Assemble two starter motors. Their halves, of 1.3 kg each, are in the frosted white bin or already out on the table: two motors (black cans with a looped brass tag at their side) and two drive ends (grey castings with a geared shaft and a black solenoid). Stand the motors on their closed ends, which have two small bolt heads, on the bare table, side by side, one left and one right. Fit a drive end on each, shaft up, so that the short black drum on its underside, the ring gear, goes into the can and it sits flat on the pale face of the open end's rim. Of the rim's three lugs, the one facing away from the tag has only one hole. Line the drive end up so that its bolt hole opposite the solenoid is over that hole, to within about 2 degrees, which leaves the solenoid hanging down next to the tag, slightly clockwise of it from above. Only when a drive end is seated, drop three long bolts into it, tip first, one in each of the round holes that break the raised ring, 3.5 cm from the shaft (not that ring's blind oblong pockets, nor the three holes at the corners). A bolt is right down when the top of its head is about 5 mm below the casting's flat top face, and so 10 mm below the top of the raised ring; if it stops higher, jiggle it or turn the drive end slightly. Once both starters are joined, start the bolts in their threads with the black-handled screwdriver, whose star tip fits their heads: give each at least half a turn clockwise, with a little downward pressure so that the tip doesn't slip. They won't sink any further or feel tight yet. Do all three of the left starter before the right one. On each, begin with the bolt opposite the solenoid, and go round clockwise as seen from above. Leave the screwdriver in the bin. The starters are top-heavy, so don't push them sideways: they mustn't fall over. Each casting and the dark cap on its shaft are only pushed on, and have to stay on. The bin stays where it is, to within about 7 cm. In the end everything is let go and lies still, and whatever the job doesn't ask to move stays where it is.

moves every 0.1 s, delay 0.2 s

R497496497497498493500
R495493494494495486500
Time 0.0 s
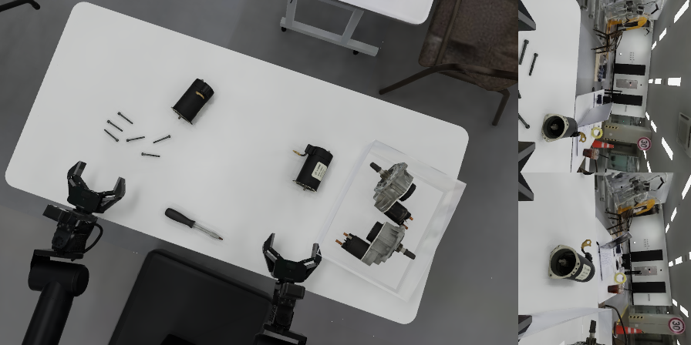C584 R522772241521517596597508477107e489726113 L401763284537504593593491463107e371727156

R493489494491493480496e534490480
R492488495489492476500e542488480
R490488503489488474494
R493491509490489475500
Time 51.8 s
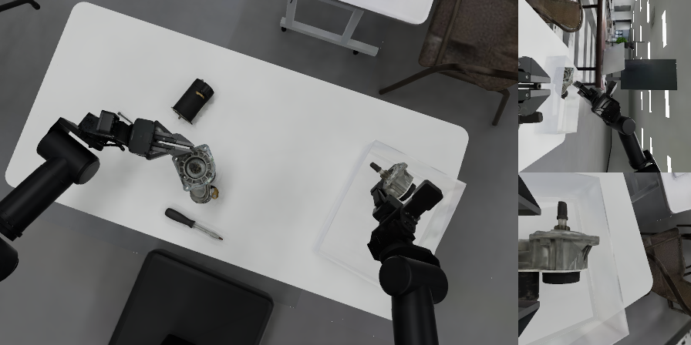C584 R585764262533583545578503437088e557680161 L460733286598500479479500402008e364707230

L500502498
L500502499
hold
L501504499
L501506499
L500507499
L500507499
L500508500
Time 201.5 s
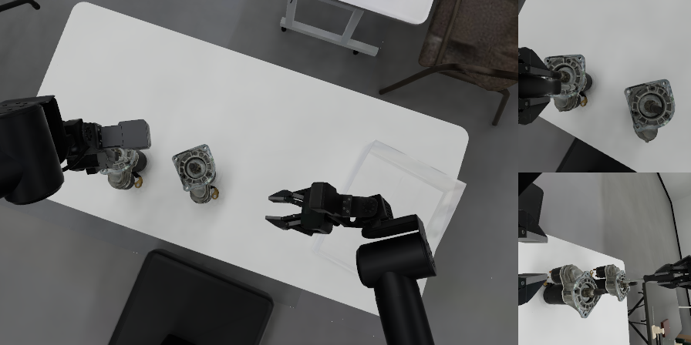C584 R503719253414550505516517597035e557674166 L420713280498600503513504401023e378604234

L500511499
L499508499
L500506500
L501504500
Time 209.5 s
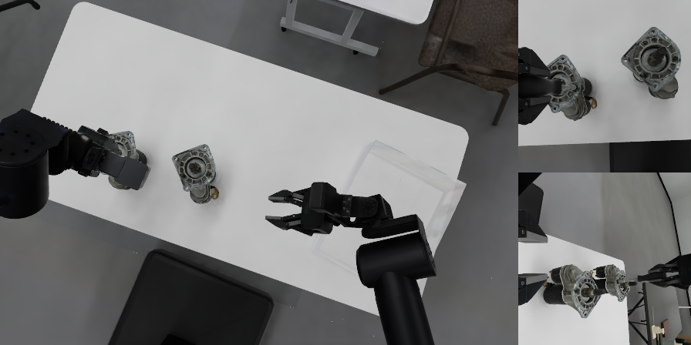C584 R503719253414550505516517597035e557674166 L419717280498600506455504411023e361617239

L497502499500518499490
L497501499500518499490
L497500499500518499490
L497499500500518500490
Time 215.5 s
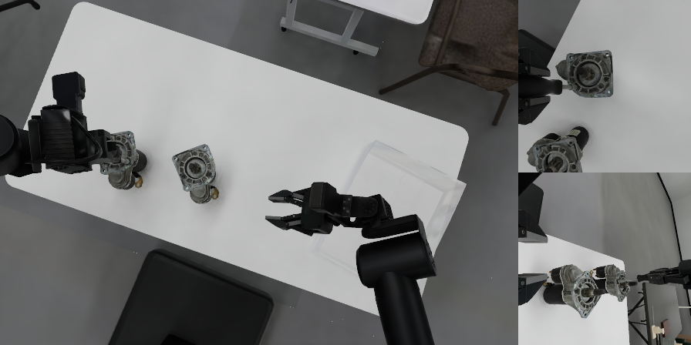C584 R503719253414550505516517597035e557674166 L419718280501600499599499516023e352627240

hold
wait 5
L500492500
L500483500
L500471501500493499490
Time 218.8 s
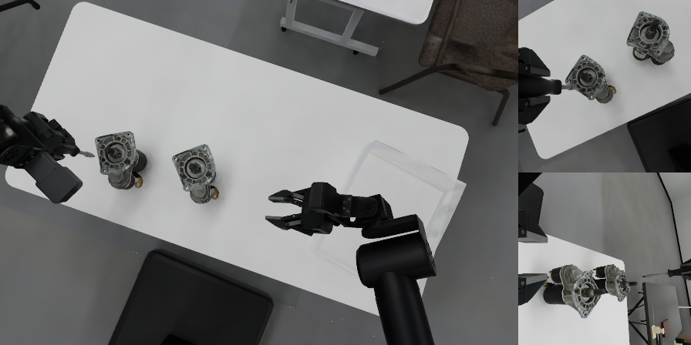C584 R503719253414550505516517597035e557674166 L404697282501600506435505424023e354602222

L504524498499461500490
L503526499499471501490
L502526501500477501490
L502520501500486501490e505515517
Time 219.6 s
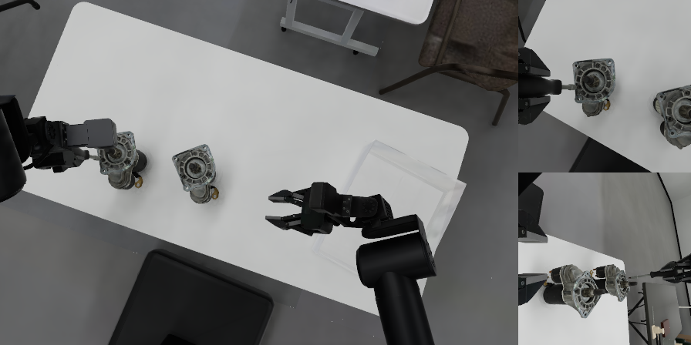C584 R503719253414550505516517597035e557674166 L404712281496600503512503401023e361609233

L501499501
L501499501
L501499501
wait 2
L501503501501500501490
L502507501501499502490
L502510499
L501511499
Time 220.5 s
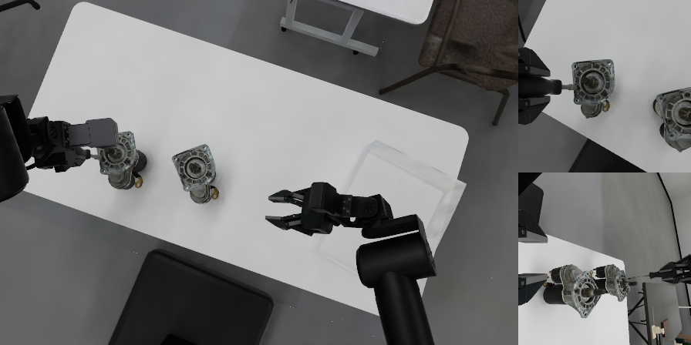C584 R503719253414550505516517597035e557674166 L405713281495600504513504401023e362610234

L500509499
L500504499
L501502500
L502502500
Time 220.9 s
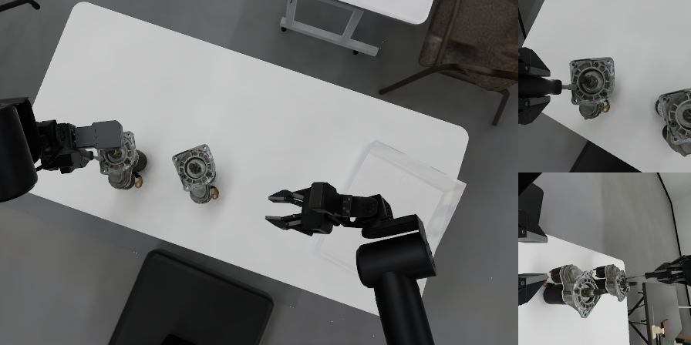C584 R503719253414550505516517597035e557674166 L405716281494600504514504401023e363611236

L501502499
L500503498
L499504499500505500490
L499503499499509500490
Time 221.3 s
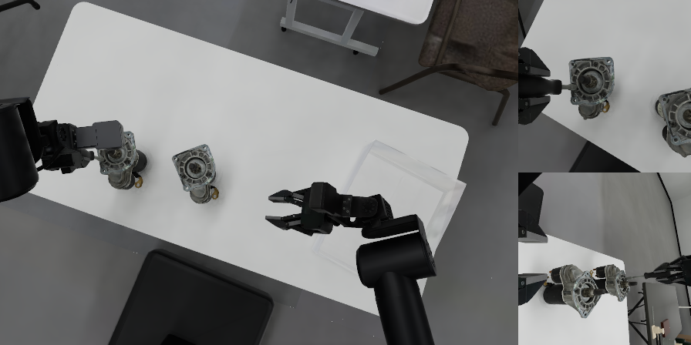C584 R503719253414550505516517597035e557674166 L405717281494600504514504401023e363611236

L498501499499515500490
L498500499500519500490
L499499499500519500490
L499499499500519500490
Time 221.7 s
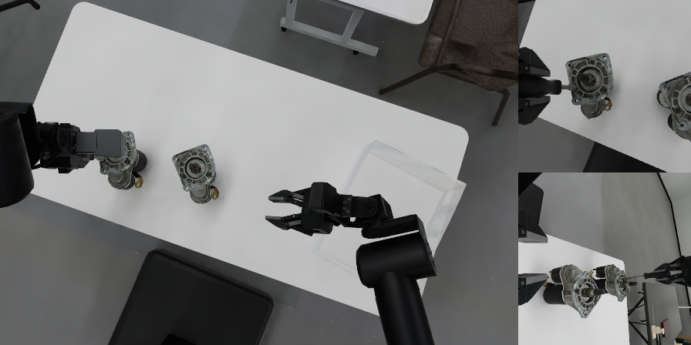C584 R503719253414550505516517597035e557674166 L405717281495600504496504400023e361611235

L499499499500520500490e485504496
L499500498500520500490e483506496
L499501496500519500490
L498501497500519500490
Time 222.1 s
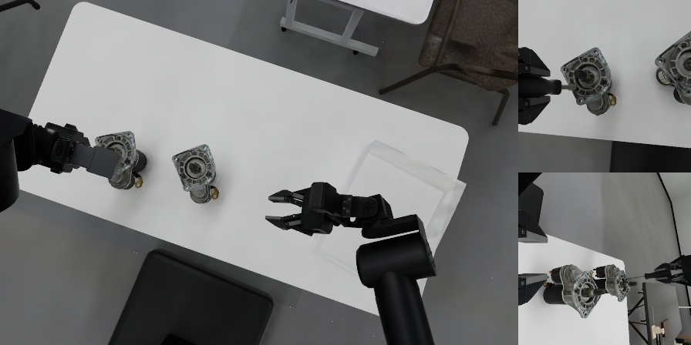C584 R503719253414550505516517597035e557674166 L405717282496600506467505406023e357611233

L497501498500519500490
L496501498499519500490e479512497
L497500499499520500490e478516498
L500502499499519498490
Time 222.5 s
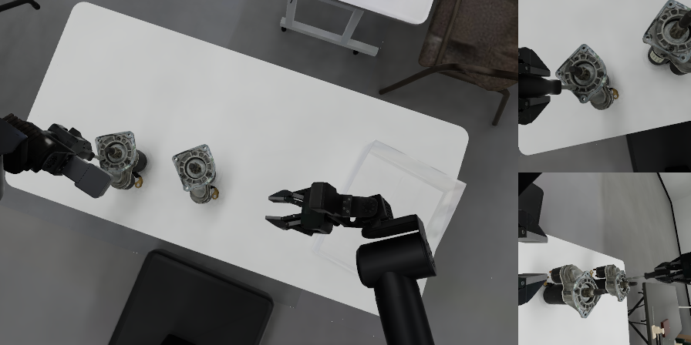C584 R503719253414550505516517597035e557674166 L404717281497600508441505420023e352613232

L499504500500519499490
L498503500500519500490
L498501499500519500490e486516501
L498500499500519500490e485519501
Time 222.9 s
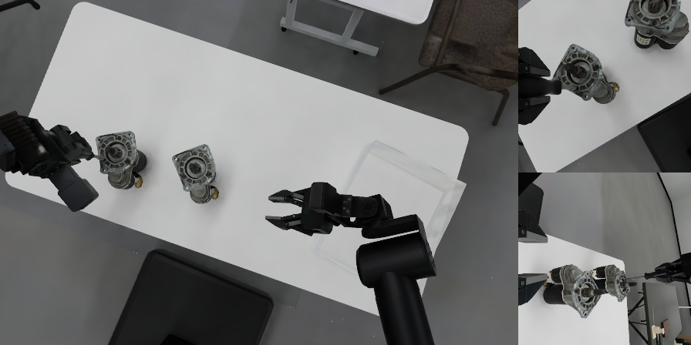C584 R503719253414550505516517597035e557674166 L404717281500600509419505441023e345618231

L500500499499510500490
hold
L501502499
L500502498
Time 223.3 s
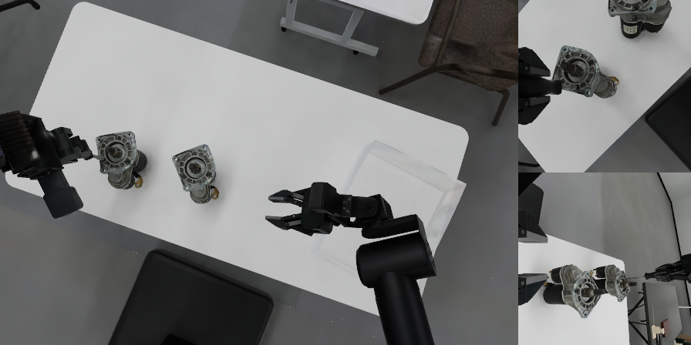C584 R503719253414550505516517597035e557674166 L404717281502600508409505458023e342622231

L500500500
hold
hold
hold
hold
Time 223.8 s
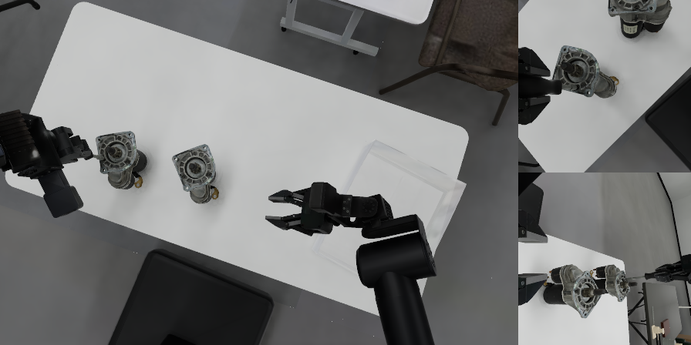C584 R503719253414550505516517597035e557674166 L404717282502600508409505458023e342622232

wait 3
L501500498
L502499496
L501499496500496500490
L500500497499491500490e492508499
L498500498499486500490e491510499
L500503498500482499490
L500504499500481500490
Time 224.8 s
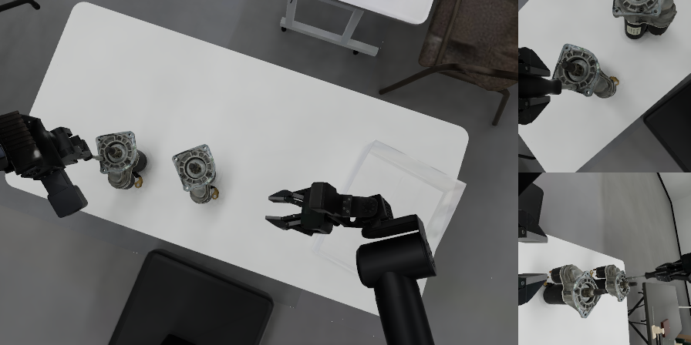C584 R503719253414550505516517597035e557674166 L404717281500600508414504449023e341623232

L501503500500481500490
L501502500500481500490
L502501499500481501490
L503500499500481501490
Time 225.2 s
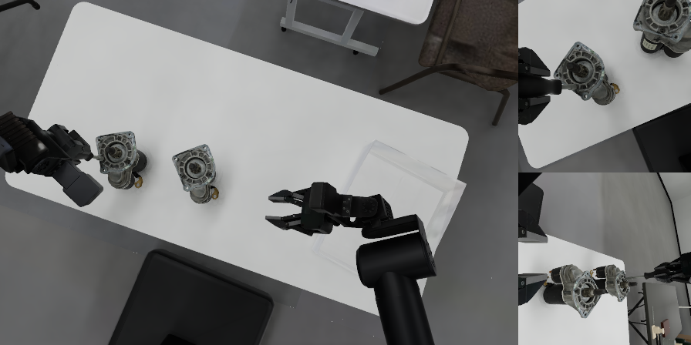C584 R503719253414550505516517597035e557674166 L404717281499600508432505427023e342624232

L503502499500481500490e507505508
L501504498500481500490e506508509
L501505498499481500490
L501504499499481500490
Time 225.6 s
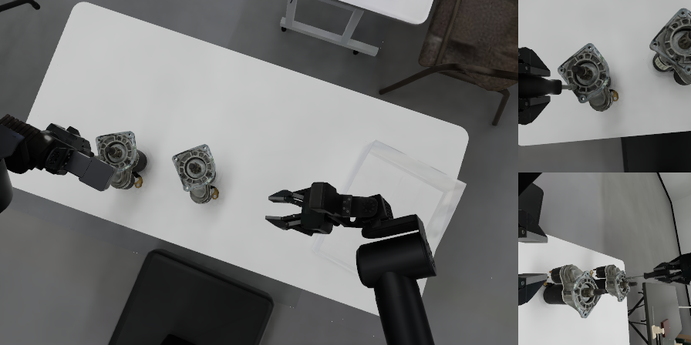C584 R503719253414550505516517597035e557674166 L404718281496600507457505410023e345624235

L500502499499481500490
L500500499499481501490
L500500499499480501490
L501500499500480500490
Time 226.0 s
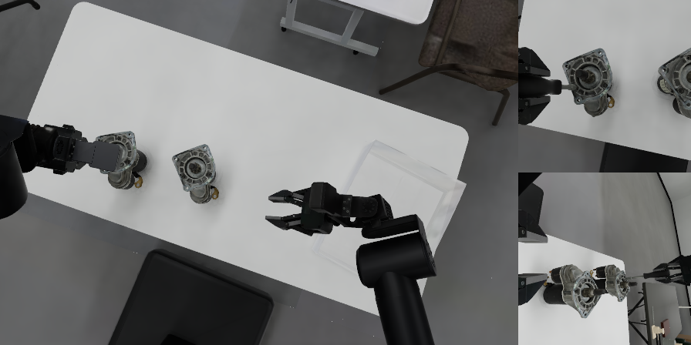C584 R503719253414550505516517597035e557674166 L404718281496600506482505402023e348625238

L501501500500481500490
L501501500499489500490
L500503500
L499502500
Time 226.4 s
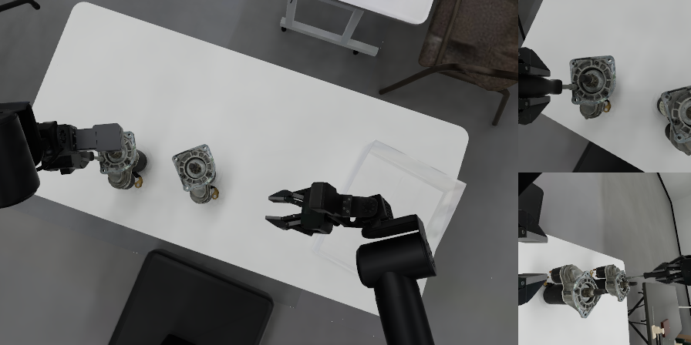C584 R503719253414550505516517597035e557674166 L405717281494600504512504401023e352628241

hold
L500500500
hold
hold
hold
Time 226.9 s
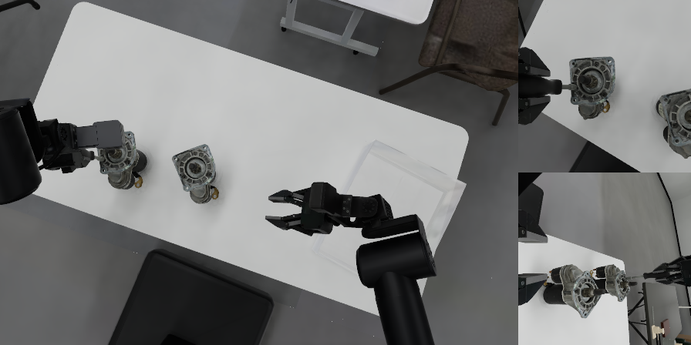C584 R503719253414550505516517597035e557674166 L405717281494600503514504401023e353629242

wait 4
L499500499500505500490
L499501499501510500490
L498501498501514500490
L498501498500518500490
L498501498500519500490
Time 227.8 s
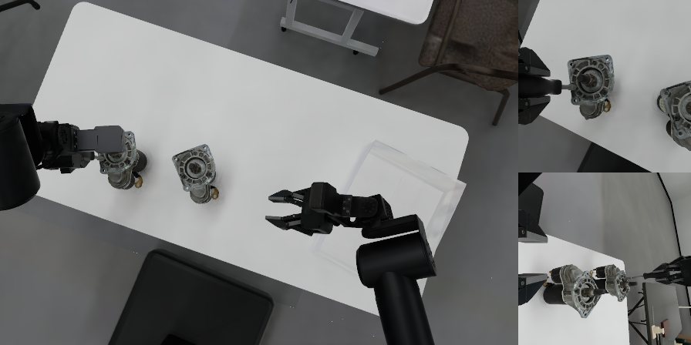C584 R503719253414550505516517597035e557674166 L405718281494600504504504400023e351628241

L498500498500519500490
L498499499500519500490
L497500499500518500490
L497501499500518500490
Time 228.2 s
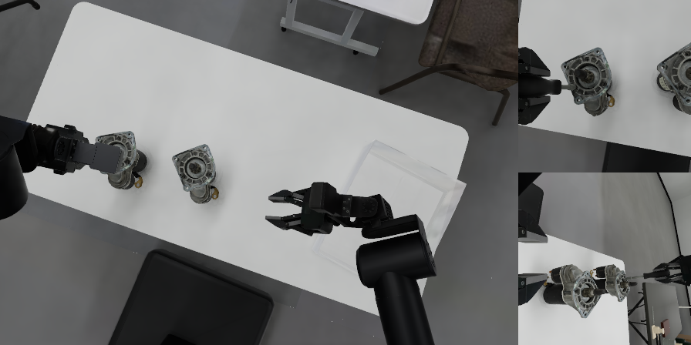C584 R503719253414550505516517597035e557674166 L405717281495600506475504403023e347626237

L498501499500518500490
L498501499500518500490
L498501499501519500490
L498501499500519500490
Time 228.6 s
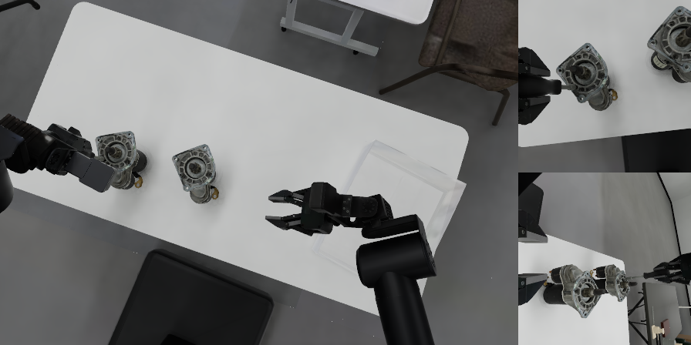C584 R503719253414550505516517597035e557674166 L405718281497600507449504414023e344625235

L498500500500518499490
L498500500500517499490e488510496
L498500500500518499490e490510497
L499501501500518500490
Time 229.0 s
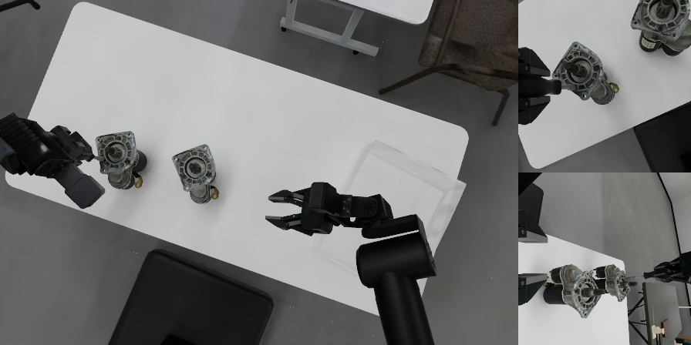C584 R503719253414550505516517597035e557674166 L404718281499600508426505433023e340626233

L499501501500518500490
L500501500500518500490
L500502500501518500490
L500503499502519501490
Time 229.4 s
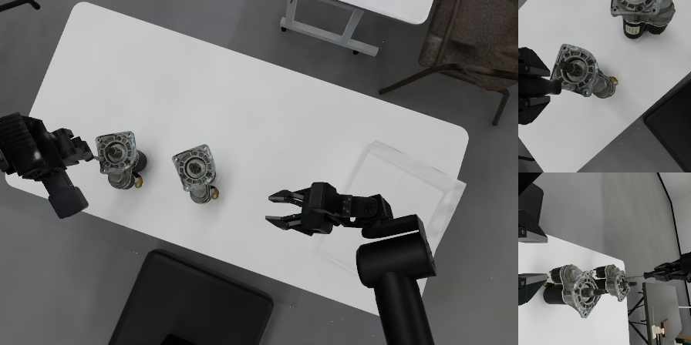C584 R503719253414550505516517597035e557674166 L404718281501600508410504456023e338628232

L501503499501518501490
L501502499501518501490e500506503
L501501498502519501490e499506502
L501500497502518500490
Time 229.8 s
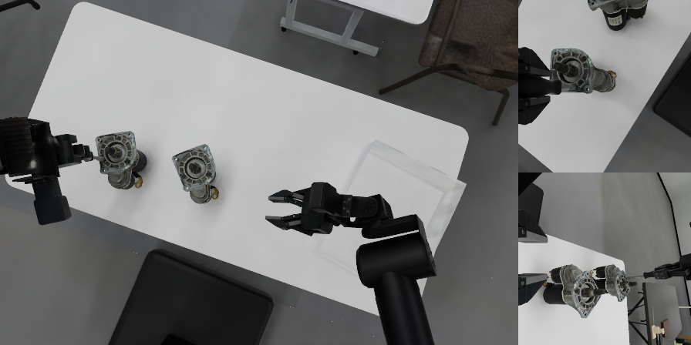C584 R503719253414550505516517597035e557674166 L404718280502599510401503483023e339628233

L501500497502518500490
L501500497502519501490
L501500497502519501490
L501500498501519501490
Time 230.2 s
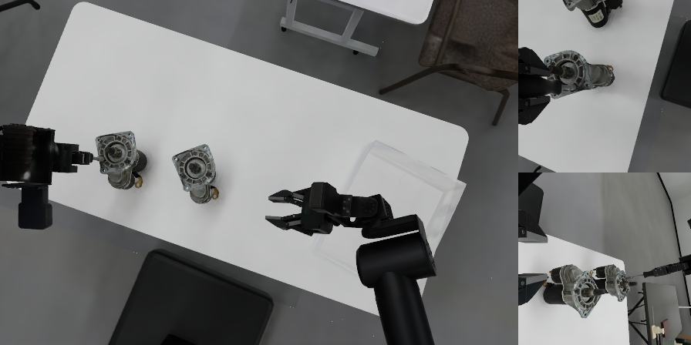C584 R503719253414550505516517597035e557674166 L404718279503599513401502512023e339629233

L502501499500519501490
L502501500500518501490
L502501500500518501490e505505506
L502500500499519501490e505506506
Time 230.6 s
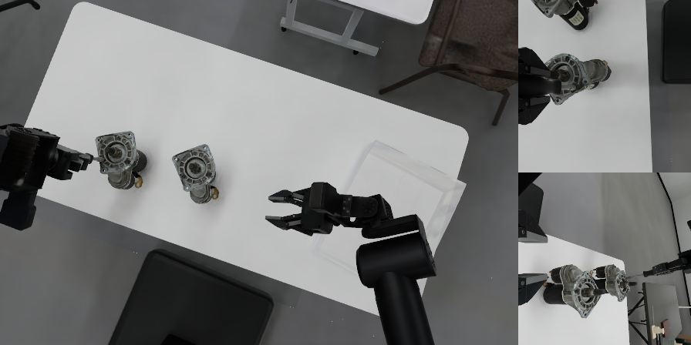C584 R503719253414550505516517597035e557674166 L403718279504599513408499539023e342628235

L502500500499519500490
L502501499499519500490
L503501499499519501490
L503500499499519501490
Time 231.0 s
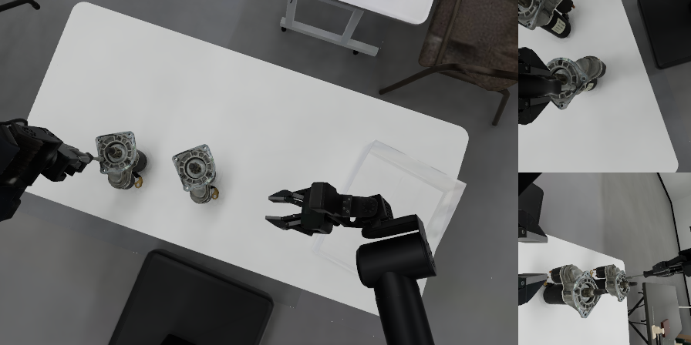C584 R503719253414550505516517597035e557674166 L403718279506599512423497564023e344630237

L503500499499519501490
L503500499499519501490
L503500498499519501490
L503500498499519501490
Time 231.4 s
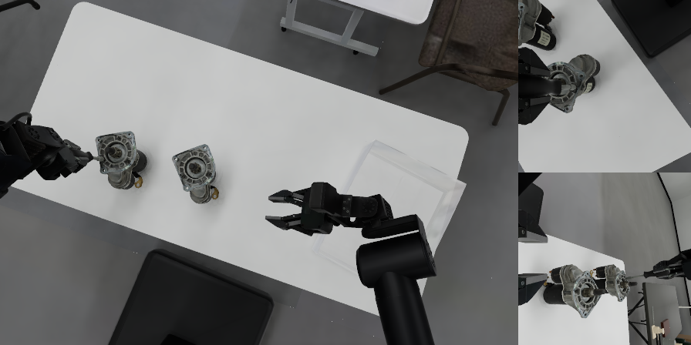C584 R503719253414550505516517597035e557674166 L403718280507599509444496583023e346631239

L503500498499519500490
L502501498499519500490
L502501498499519500490
L502501498498519501490
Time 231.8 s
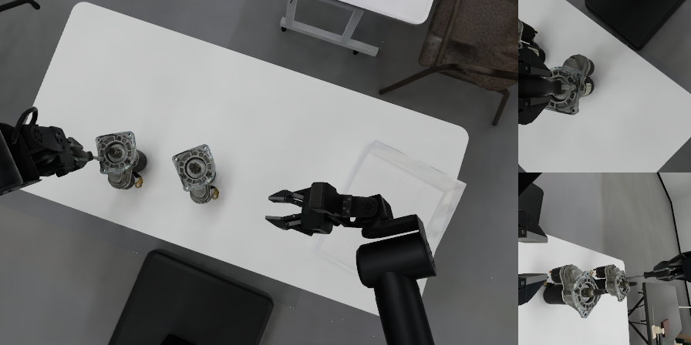C584 R503719253414550505516517597035e557674166 L403718280507600507469496595023e346632239

L501501497498519501490e497493495
L501502497499520501490
L500502497499520501490
L499501497498519501490
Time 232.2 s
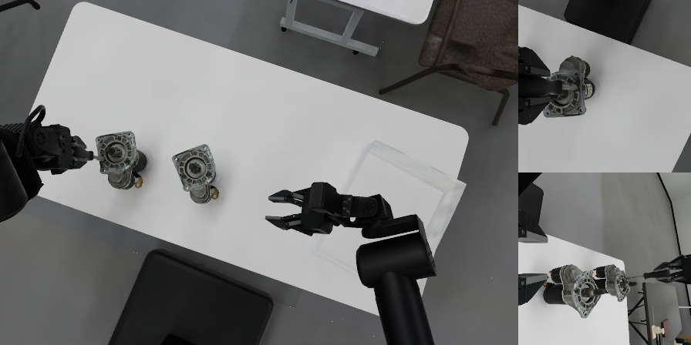C584 R503719253414550505516517597035e557674166 L404718281507600504498496600023e345630238

L498500497498518501490
L498500497499518501490
L499501498499519500490
L499502498498519500490
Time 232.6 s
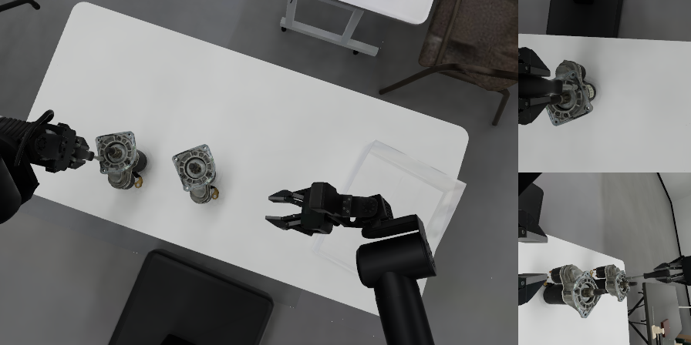C584 R503719253414550505516517597035e557674166 L404717281506600501526497596023e342629236

L498502498499518501490
L498502498499518501490
L498501498499519501490
L498501498499519501490
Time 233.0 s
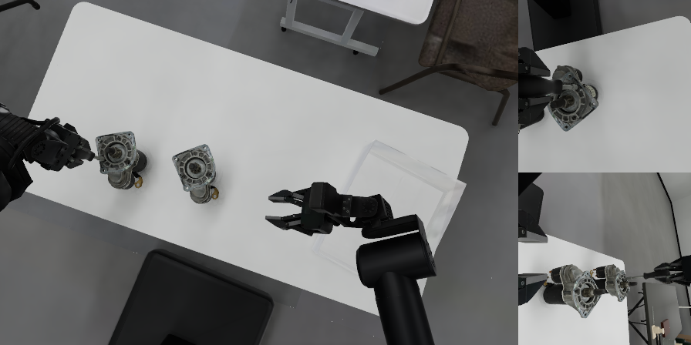C584 R503719253414550505516517597035e557674166 L404718281505600500553498585023e340629234

L498501498499518500490
L498502498499518500490
L499502499499519501490
L499502499499519501490
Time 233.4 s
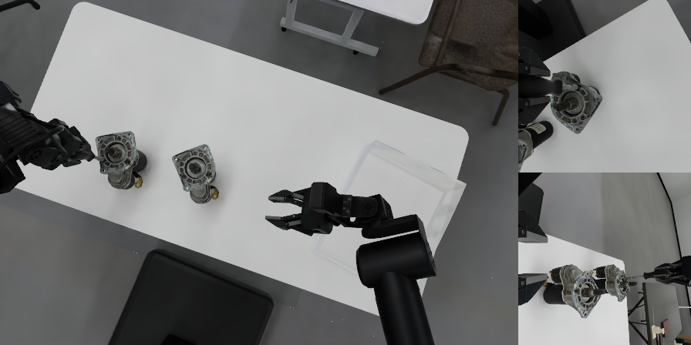C584 R503719253414550505516517597035e557674166 L404718281504600499575498566023e339630233

L499502499499518501490
L498502499499518501490
L499502499500519501490
L499501499500519501490
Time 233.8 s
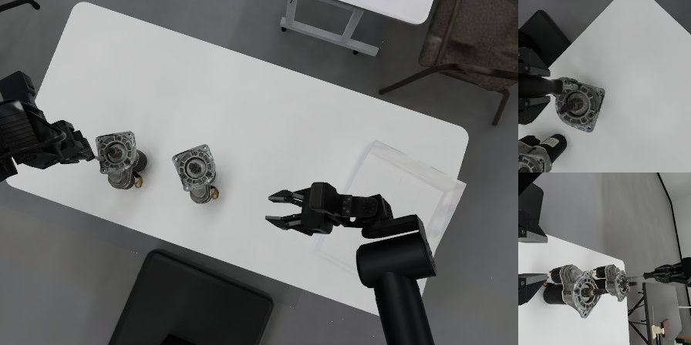C584 R503719253414550505516517597035e557674166 L404718281503600497590499543023e339631234

L499501499499519501490e511493505
L499501500499511501490e509493504
hold
hold
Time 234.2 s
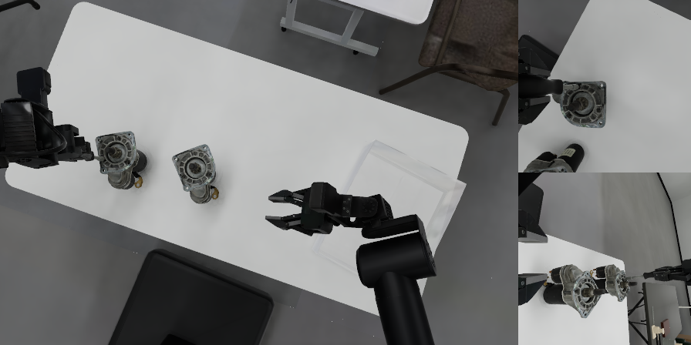C584 R503719253414550505516517597035e557674166 L404718281501600497598499519023e341630235

hold
L500500500
hold
hold
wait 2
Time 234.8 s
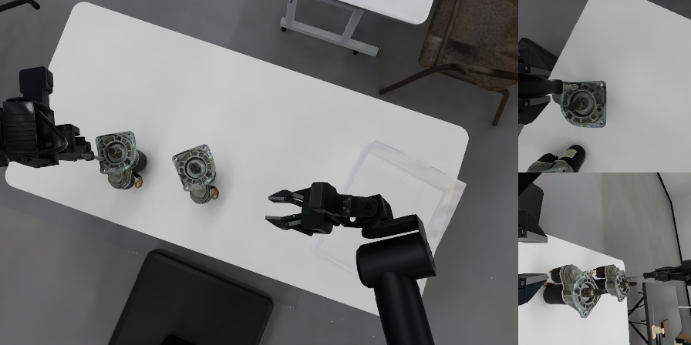C584 R503719253414550505516517597035e557674166 L404718281500600497599500517023e343629236

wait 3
L500492500
L500483500
L501471501501493499490
L502463502501485499490
L503462501501476498490e494481484
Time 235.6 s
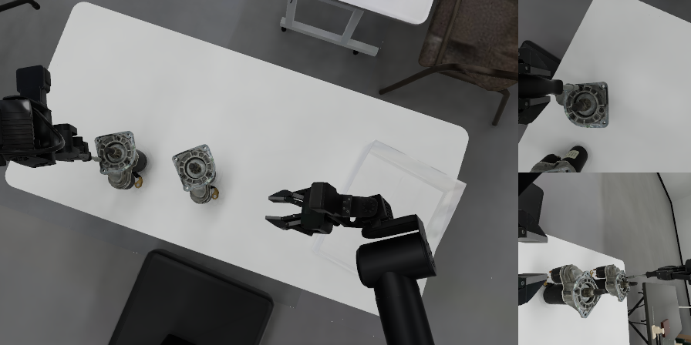C584 R503719253414550505516517597035e557674166 L403714281499600495598501519023e342627235

L504463501501469498490e497478483
L508471501501460499490
L514480501502453499490
L520489500502452499490
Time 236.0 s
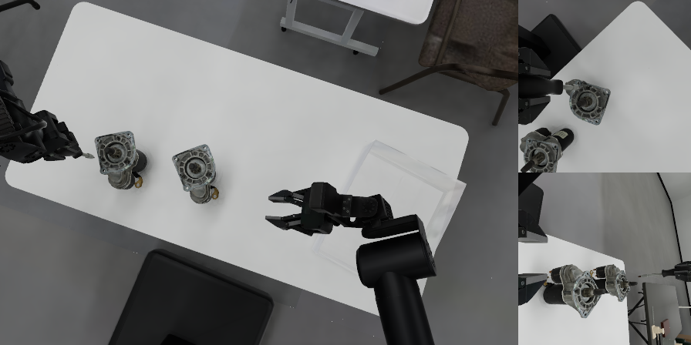C584 R503719253414550505516517597035e557674166 L405700281503600495582500557023e341621230

L524494501502452499490
L528498500501452499490
L532498500501452499490
L536498501501453498490
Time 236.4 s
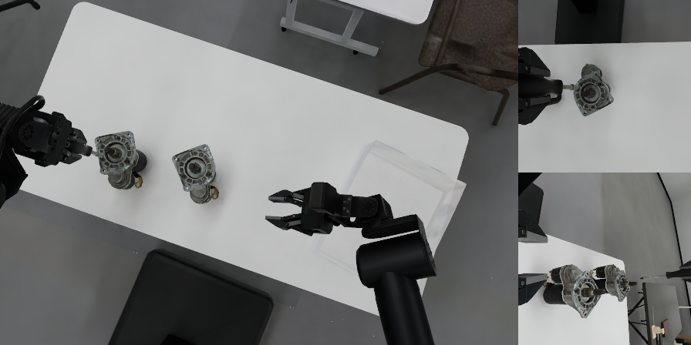C584 R503719253414550505516517597035e557674166 L412697281508600500520499598023e351613231

L538498501501450497490e546499515
L540498502501445497490e548487504
L540497502500443497490e546480495
L531495506501450499490e538481492
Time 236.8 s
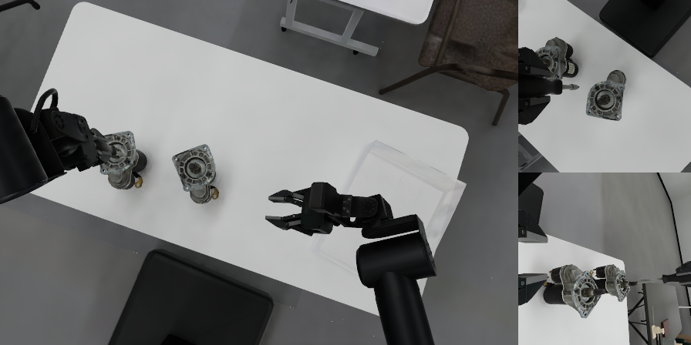C584 R503719253414550505516517597035e557674166 L424698280510599505462499593023e367612237

L533492510501442499490e540478487
L537493513500435499490e538478485
L536494515497429500490e536484488
L535496516494426501490e532490492
